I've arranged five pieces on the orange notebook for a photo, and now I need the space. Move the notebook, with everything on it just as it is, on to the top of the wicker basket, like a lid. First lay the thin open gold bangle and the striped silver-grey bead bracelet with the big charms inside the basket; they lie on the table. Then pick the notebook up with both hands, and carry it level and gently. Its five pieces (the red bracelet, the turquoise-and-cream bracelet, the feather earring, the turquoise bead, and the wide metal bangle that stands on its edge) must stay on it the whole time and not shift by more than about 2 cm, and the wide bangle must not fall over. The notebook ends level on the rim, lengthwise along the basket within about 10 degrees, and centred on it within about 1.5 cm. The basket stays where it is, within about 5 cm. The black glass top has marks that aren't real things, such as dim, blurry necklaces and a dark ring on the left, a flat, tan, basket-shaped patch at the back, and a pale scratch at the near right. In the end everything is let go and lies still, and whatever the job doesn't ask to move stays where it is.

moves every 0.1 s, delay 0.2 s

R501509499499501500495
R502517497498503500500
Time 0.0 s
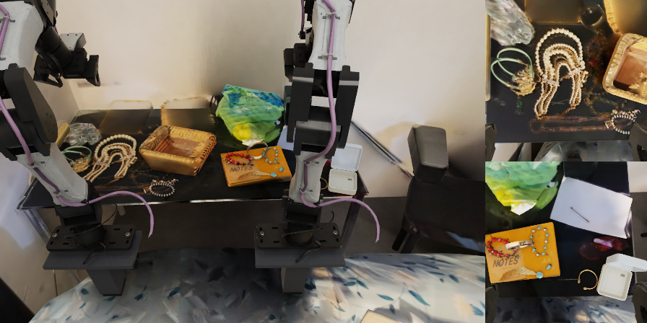C541 R538600442498587548600502502090 L392602441500588547600499502090

R504530495497505500486
R506534494498507500489
R507534495499508500494
R509534497500509499487
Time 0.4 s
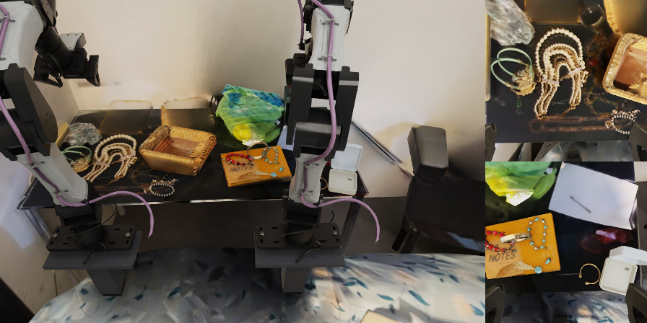C541 R538608440498590543600503500078 L392602441500588547600499502090

R510535499500509499487
R510536499500510499493
R508522502501508499500
R508521502501508499488
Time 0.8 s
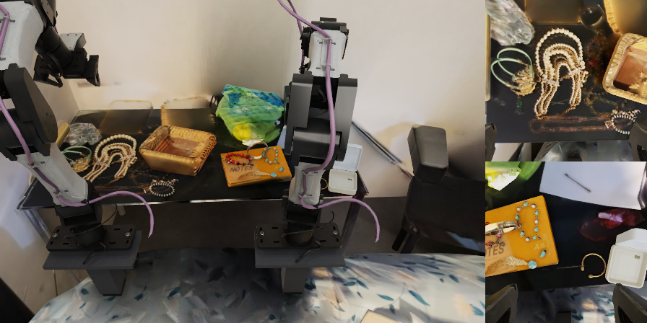C541 R539624436500593537600503492063 L392602441500588547600499502090

R509525502501508499488
R509536497499509499493
R507525498500507499500
R508523500501507499487
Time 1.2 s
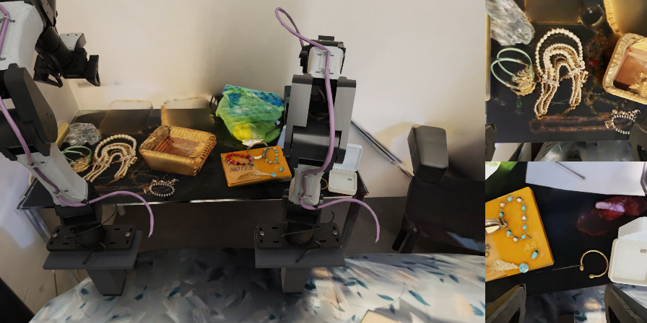C541 R541633435502594534599503486052 L392602441500588547600499502090

R509525502501508499488
R510536498499509499493
R507526499499507499500
R507527501499507499489
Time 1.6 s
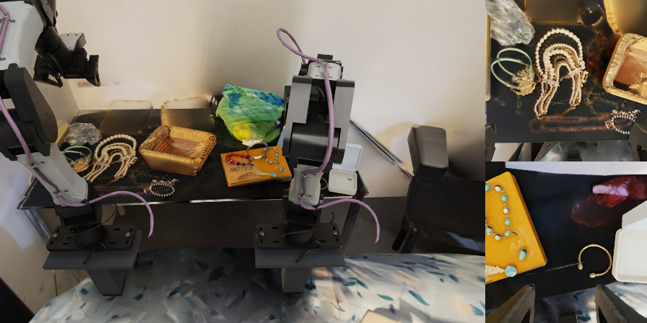C541 R542645433504595530598503479040 L392602441500588547600499502090

R508530503500508499489
R508537500498508499494
R507529500498507499500
R506522504500506499500
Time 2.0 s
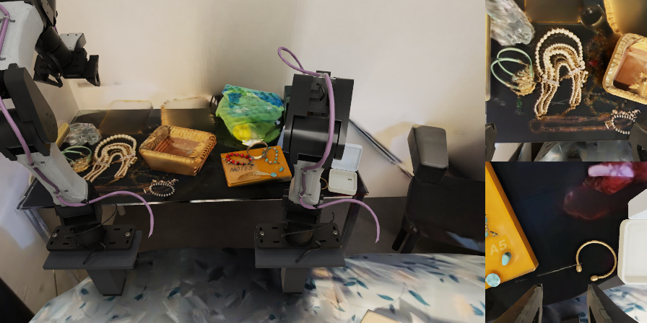C541 R543654431505596527597502474029 L392602441500588547600499502090

R506518506502505498500
R505520504501504499500
R504518502500503499500
R504514503501503499500
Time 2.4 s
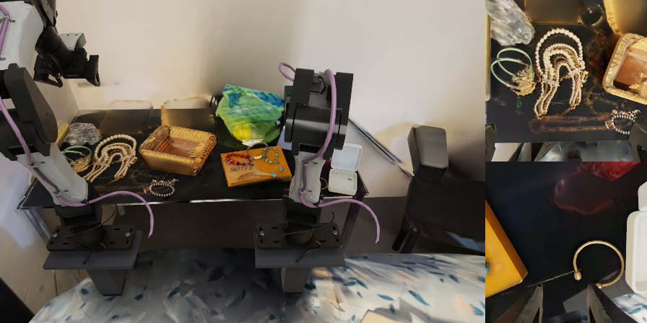C541 R544664431507597524595501469029 L392602441500588547600499502090

R504511503501503499500
R503510502
R503510501
R503510500
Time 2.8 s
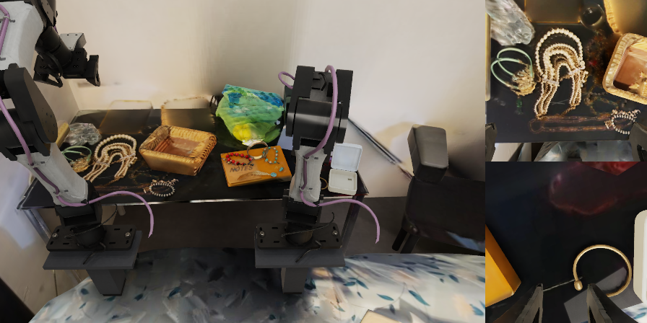C541 R544667431507597525595501468029 L392602441500588547600499502090

R503510499
R503507499
R503504499
R503502500
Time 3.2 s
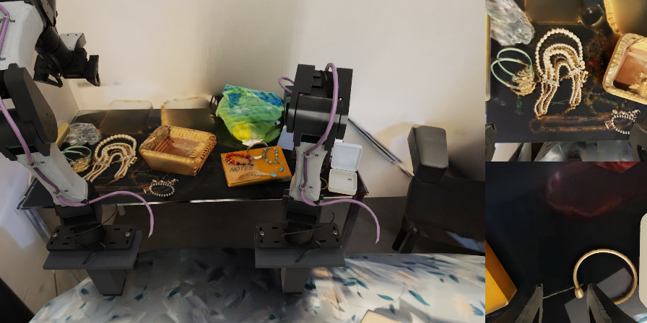C541 R544670431507597525595501468029 L392602441500588547600499502090

R502502499
R502502498
R501502498
hold
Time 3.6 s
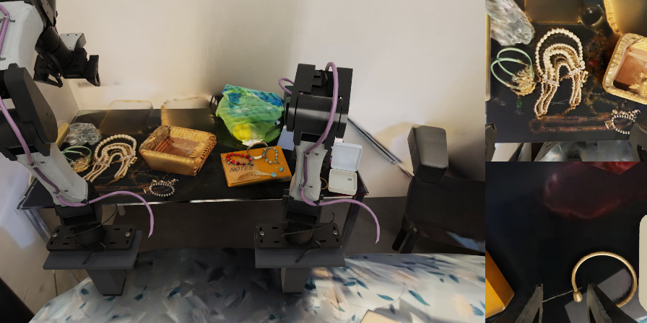C541 R545671432508596525595501467029 L392602441500588547600499502090

hold
hold
hold
hold
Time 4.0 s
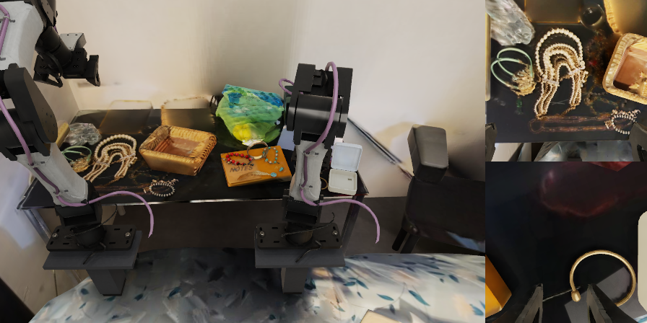C541 R545671431508597525594501467029 L392602441500588547600499502090

R500503499
R500506498
R501507498
R501507499
R502506501
R501506502
R501506502
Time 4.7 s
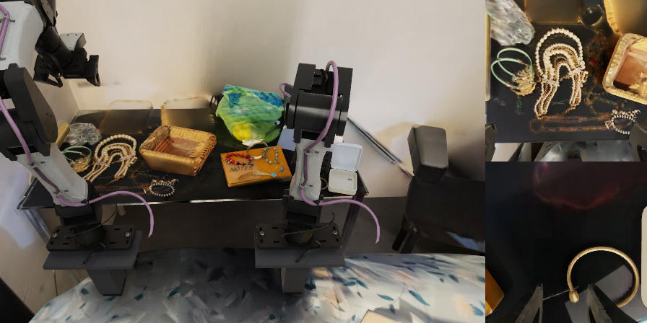C541 R545674430508597524594501466029 L392602441500588547600499502090

R500507503
R500506503
R500507503
R500507503
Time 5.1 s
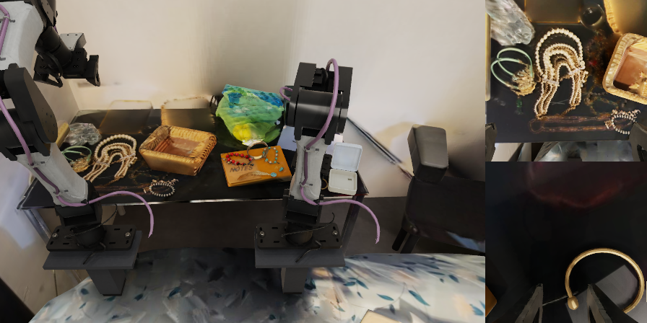C541 R545676429508597523594501466029 L392602441500588547600499502090

R500506503
R500507503
R500500500500500500500
hold
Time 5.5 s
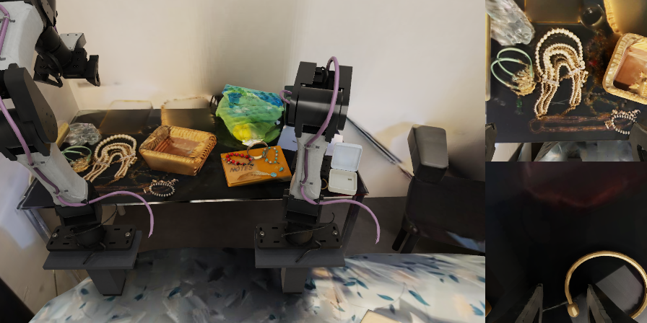C541 R546678430508597524594501465029 L392602441500588547600499502090

R500499500
hold
R500499500500500500471
R500500499500500500471
R500499500500500500489
R499500499
R499500500
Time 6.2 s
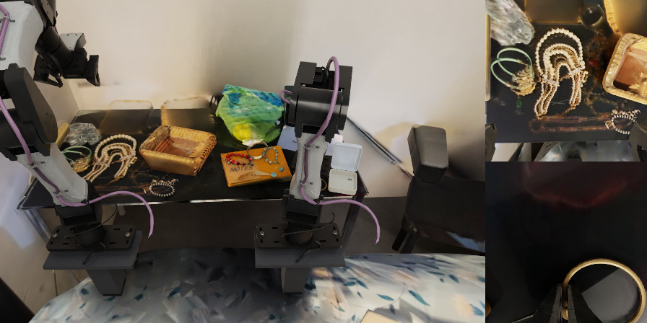C541 R546678430508597524594500465003 L392602441500588547600499502090

R499499500
R499490499
R499480499
R500458500500499500498
R501440504501498500498
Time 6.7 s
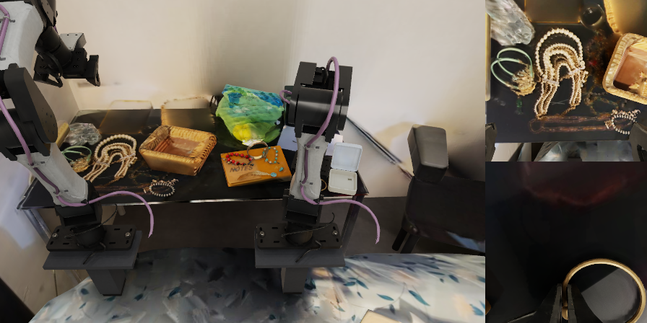C541 R545677429508597523594500465003 L392602441500588547600499502090

R499428504
R496428497497497502498
R480438493494495503498
R465447493492494504498
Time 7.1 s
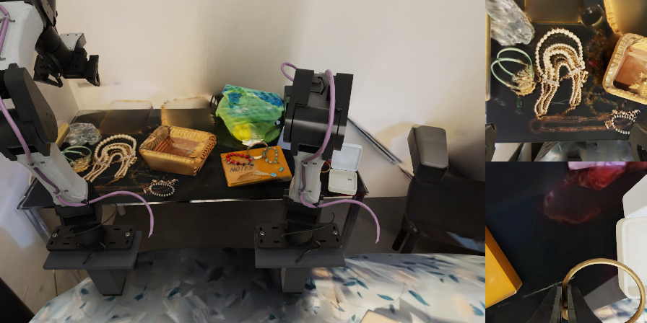C541 R547658433510595528594501465003 L392602441500588547600499502090

R453466496492493504498
R452480498493495504498
R456492500494498503498
R472496501495501502498
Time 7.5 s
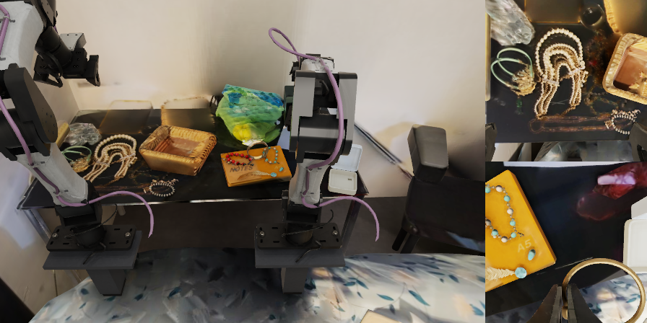C541 R536642435505596526596502473003 L392602441500588547600499502090

R473495506498501501498
R469493511500500501498
R460493514500498501498
R469494512
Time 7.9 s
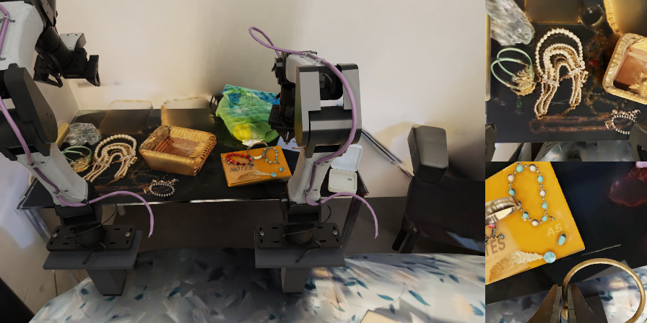C541 R525642435502598520597503476003 L392602441500588547600499502090

R471494512501500501498
R468494512501500501498
R459493515501498502498
R468493513
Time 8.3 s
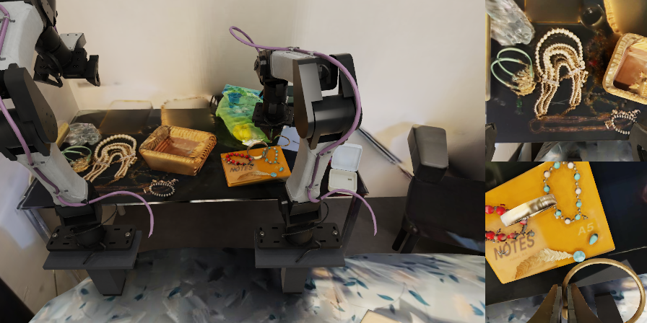C541 R515642437500598518598504480003 L392602441500588547600499502090

R469494512501500502498
R465494513501499502498
R456494515501497502498
R467495512
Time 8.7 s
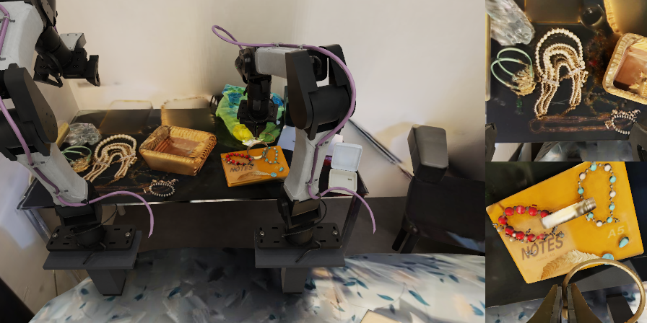C541 R504642441498598518598505482003 L392602441500588547600499502090

R468495511500499502498
R465494512500499502498
R456494515500497502498
R465495509500497502498
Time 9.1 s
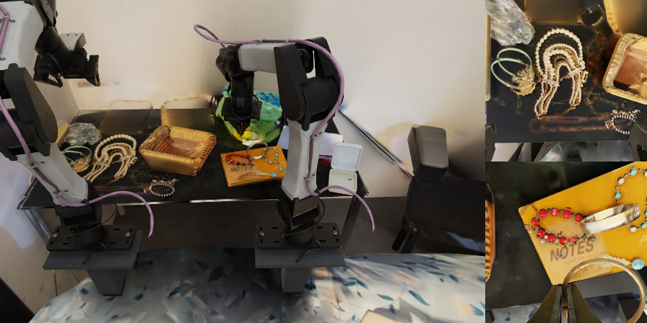C541 R493642444497598517599506485003 L392602441500588547600499502090

R467496507499497502498
R465496508499498502498
R455495512499496503498
R464497507499497502498
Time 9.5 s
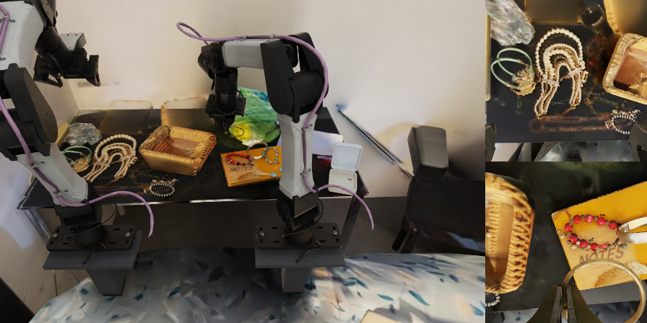C541 R483642448495598517599507489003 L392602441500588547600499502090

R466498505498497502498
R465497506498497502498
R455496509498496503498
R465498505498496502498
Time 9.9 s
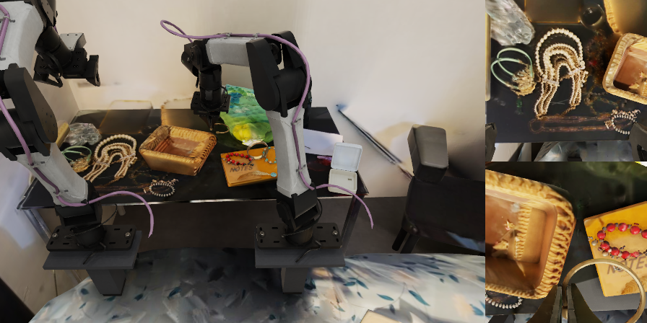C541 R472641452493598516599508492003 L392602441500588547600499502090

R466501503497496502498
R465503504497496502498
R457504507497495502498
R458517505497495502498
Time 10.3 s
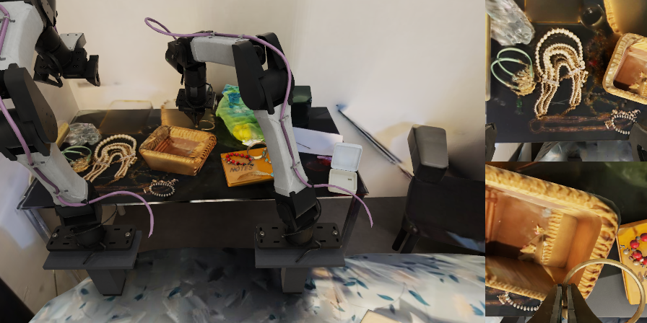C541 R461641455491598516599510495003 L392602441500588547600499502090

R464528502497496501498
R472535500497497501498
R478539503499498502498
R482538504501498503498
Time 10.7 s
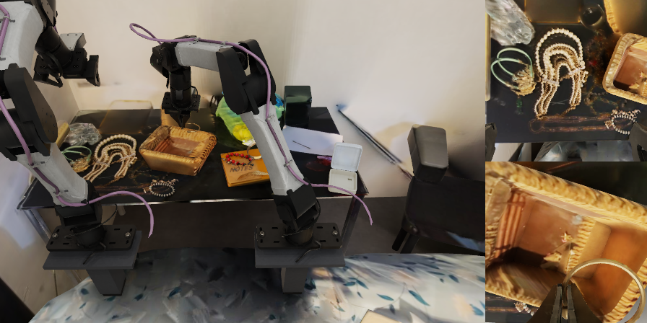C541 R450647457490599513599510499003 L392602441500588547600499502090

R487538502501499503498
R488533501
R488530501
R489525501
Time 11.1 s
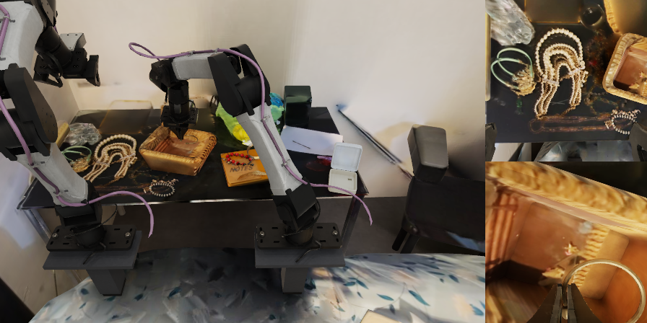C541 R447658458490599512599510499003 L392602441500588547600499502090

R490522500
R491520499
R491518499
R492517498
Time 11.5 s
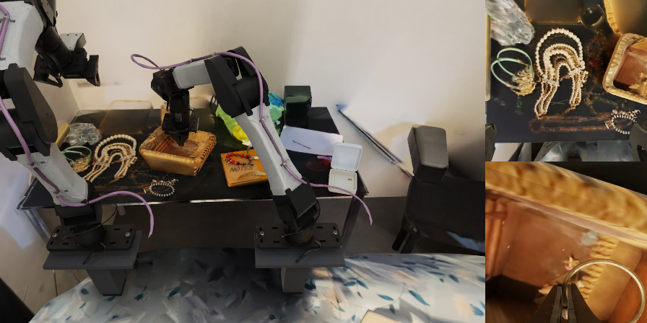C541 R447665459489599513599512499003 L392602441500588547600499502090

R493515497
R494515496
R494515496
R494516496
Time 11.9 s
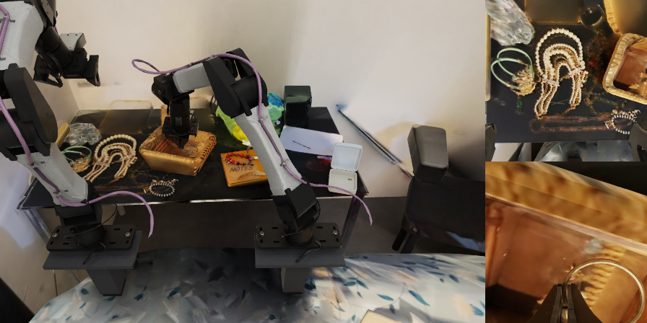C541 R446668459488598514599512499003 L392602441500588547600499502090

R494514496498498500518
R494511496498498500518
R494508496499498500513
R494506496
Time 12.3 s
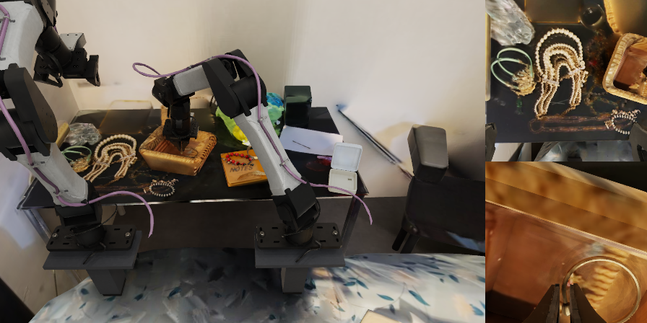C541 R446670459488598513599512499013 L392602441500588547600499502090

R494505496
R494506496
R495506496
R497505497
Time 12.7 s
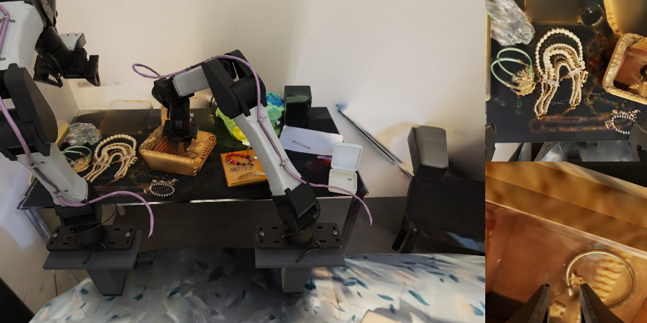C541 R446671459488598513599512500019 L392602441500588547600499502090

R499502499
hold
hold
hold
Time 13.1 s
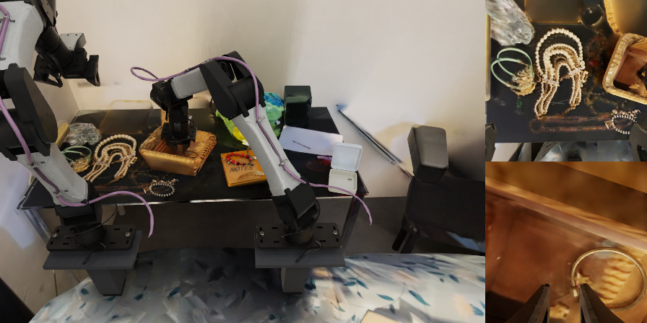C541 R445672458488598512599512501019 L392602441500588547600499502090

R501489501
R501480501500499501500
R501465500501497501500
R500451502502496502500
R500441502503496502500
R504433501504495503500
R509431499505495503500
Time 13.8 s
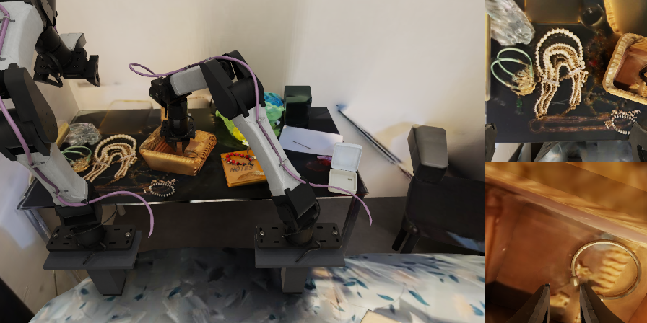C541 R444668458489599511599511502019 L392602441500588547600499502090

R514433496504495502500
R524442494506490503508 L503504498499498499500
R534450493507486504508 L506509497498496499500
R533462493507487503500 L506510496498496499500
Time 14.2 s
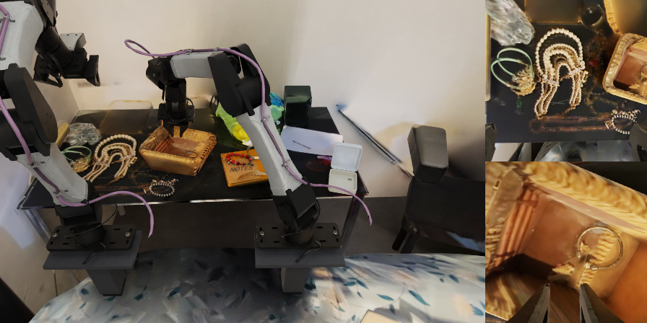C541 R445653457486598514599513508021 L392602441500588547600499502090

R535472495508486504509 L510515493498492498490
R534481496510484505509 L513518491498488497490
R537488493509483505505 L516521490497486497494
R538484497511483506509 L516523490496483496492
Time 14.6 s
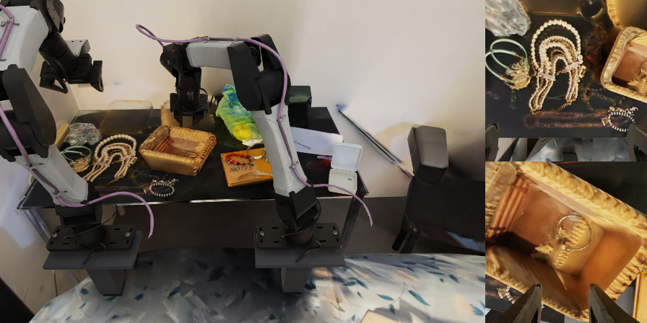C541 R456644454482597516597514520033 L394607440499590543600498506083

R535481500513482508509 L514525491496481496492
R535483498513481508505 L514526490496480496500
R536484496513481508509 L514526489496480496492
R536486496513480507509 L515525489497480496492
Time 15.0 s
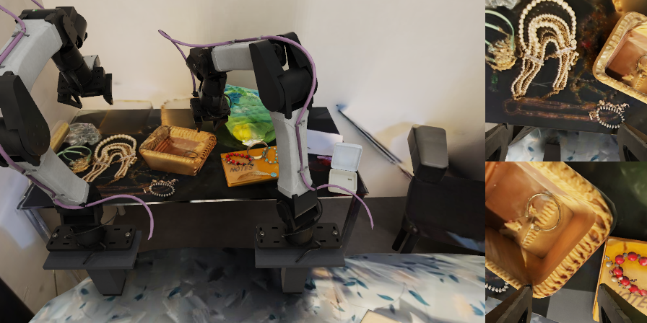C541 R470644450478596517593516534043 L401615436498593536598495518073

R535486495512480507505 L514525489497480497495
R535487495512479507509 L514526489496479497492
R535488493512479507509 L514526489496479497492
R535489491512479507506 L514527489496479497500
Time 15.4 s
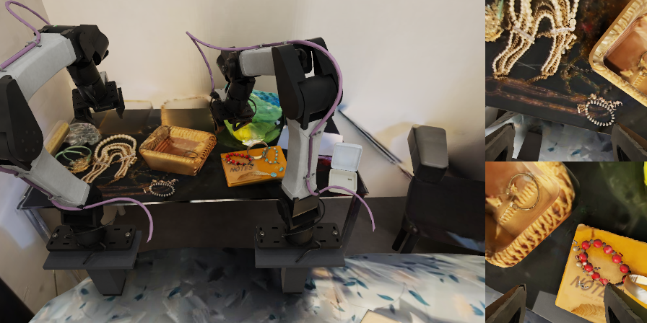C541 R484644448470593521586517548053 L407625432496595530594494533063

R535489490512478507510 L515528488495479497492
R534489489512477507509 L515528489495479497492
R534490487512477506505 L515529489494479497495
R534492483510477506509 L515531488494480497492
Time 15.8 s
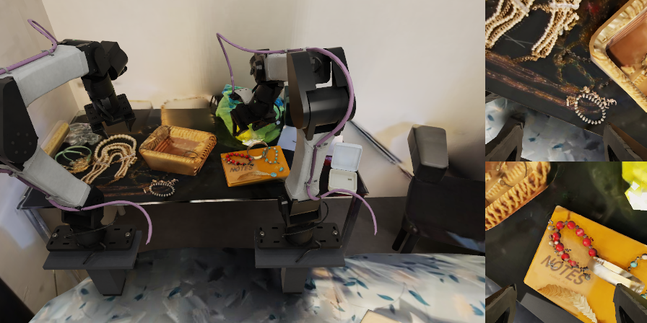C541 R498643446463590523577516561066 L413633428495597524587492548052

R534492481510476506509 L515531487494480497492
R533493481510476506505 L515531487494480497500
R532496480510475506509 L517532487493479496492
R530500479510474507509 L518535486492478496492
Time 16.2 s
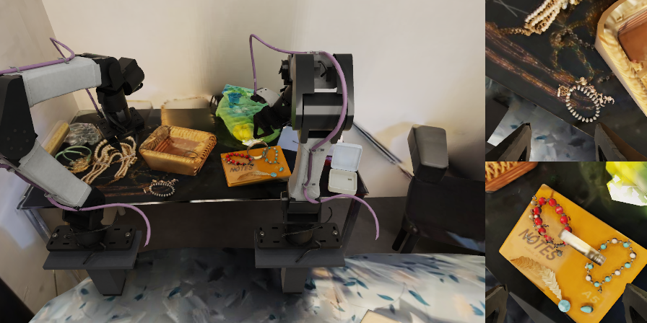C541 R513642443456586525566513574077 L418642424495598518578493562042

R523502481508476507505 L516530487492481496495
R517510484508477507500 L515530487492481496493
R512515488509479507500 L514530489493482495494
R511518490509481506500 L512531488493483496500
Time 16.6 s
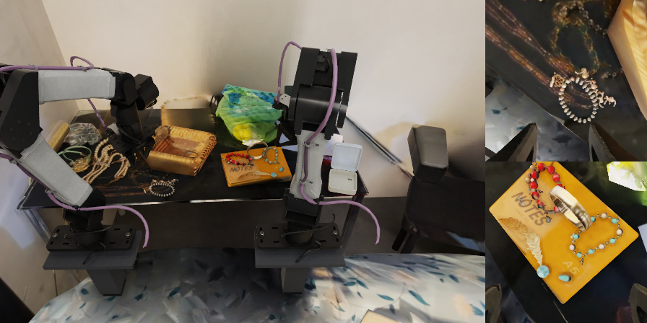C541 R526645439449583522552510585085 L424652422496599511566494575033

R505521491508485506500 L509531489494486497500
R499519493507488505500 L507527492495489497500
R495516497506491505500 L505524493496492498500
R496512499505494504500 L503520494496494499500
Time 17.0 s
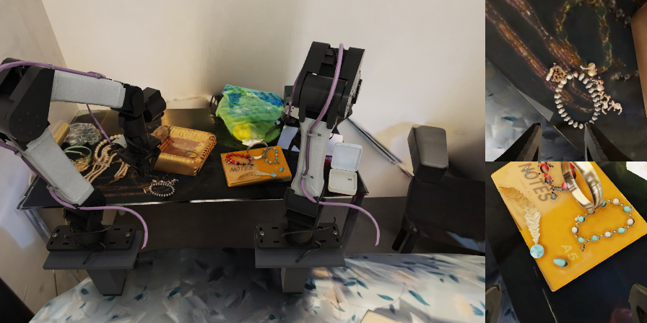C541 R531653436443581517537507593085 L427661420498600506555496584029

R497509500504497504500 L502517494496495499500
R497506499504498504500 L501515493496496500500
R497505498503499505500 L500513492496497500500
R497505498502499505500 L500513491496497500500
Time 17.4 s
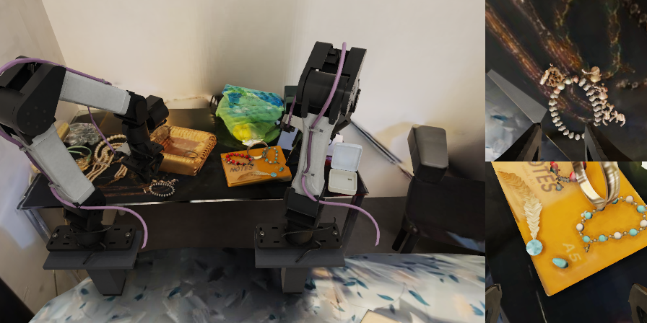C541 R530658436442580516530503595085 L429667420500600505550495587029

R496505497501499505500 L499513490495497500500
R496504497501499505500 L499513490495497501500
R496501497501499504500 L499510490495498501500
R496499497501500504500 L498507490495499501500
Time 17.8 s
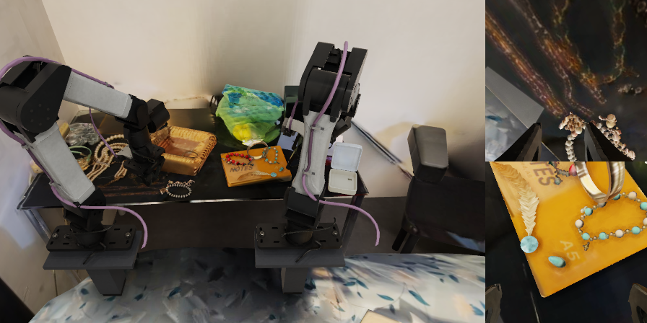C541 R531661436441579516528502596085 L429669420501600505547495588029

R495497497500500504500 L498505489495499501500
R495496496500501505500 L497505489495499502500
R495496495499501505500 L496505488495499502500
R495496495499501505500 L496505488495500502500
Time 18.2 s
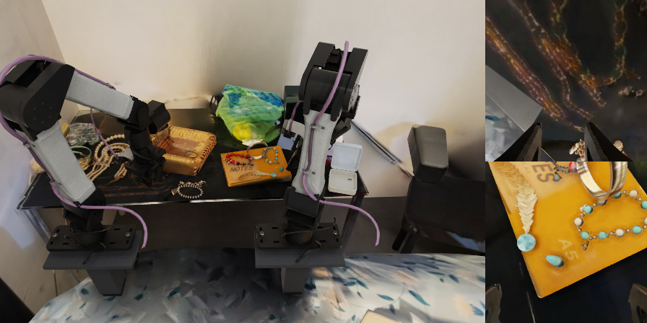C541 R531662437441579517527500596085 L430670420502600505547494588029

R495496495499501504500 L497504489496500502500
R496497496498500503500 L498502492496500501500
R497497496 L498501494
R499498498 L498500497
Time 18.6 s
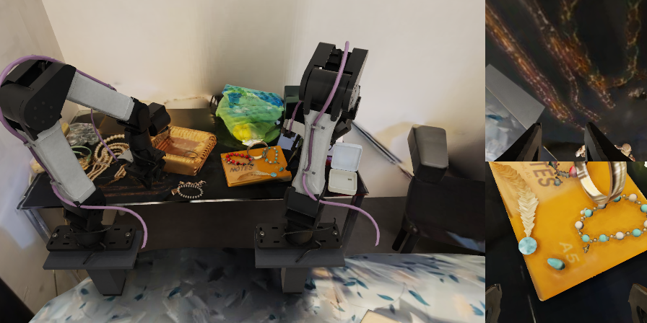C541 R530662436439577517528501596085 L430672418501600503547497588029

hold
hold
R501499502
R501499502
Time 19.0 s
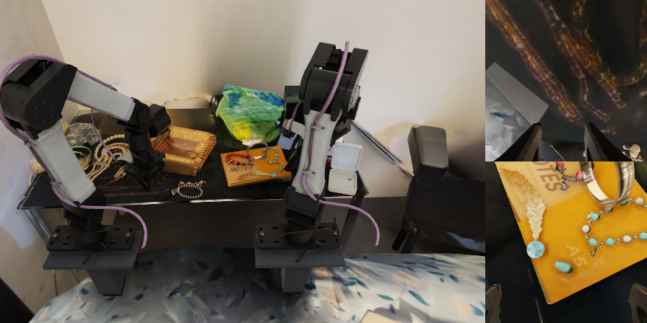C541 R529662435437576516528503596085 L429672417500600500547499589029

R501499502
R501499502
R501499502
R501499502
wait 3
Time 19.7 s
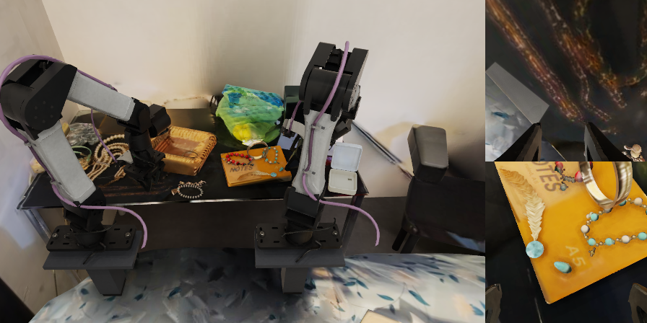C541 R529661435438576516528502596085 L429672417500600500547500589029

hold
L508497500
L515495500
L528494499
L534494497
L533496495500497500500
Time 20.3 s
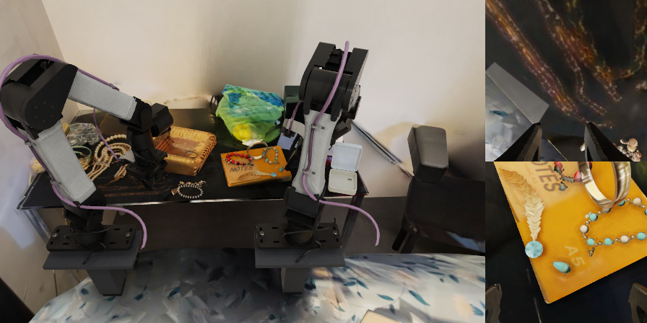C541 R530661436438576516528502596085 L432671417501600501548499588029

L526499496500495500500
L520502496500493501500
L516503497500494501500
L514503498500495500500
